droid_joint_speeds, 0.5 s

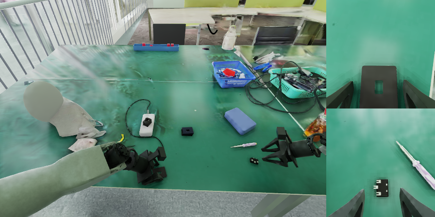R joints -7 -69 19 98 -34 -19 57, 534 -355 64, 26 70 -67, 92 -39 -5, 44. L joints 49 58 -76 -111 39 33 28, 490 78 13, 15 -63 -76, -98 -21 -2, 62. Torso joints -450. Base. Camera 155 61 624, 77 0 -64, -1 -100 0

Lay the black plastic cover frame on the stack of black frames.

[0.04, -0.07, -0.05, 0.02, -0.05, 0.00, 0.01, 0.50, 0.00, 0.00, 0.00, 0.00, -0.01, 0.00, 0.00, 0.31, 0.000, 0.000, 0.000, 0.000]
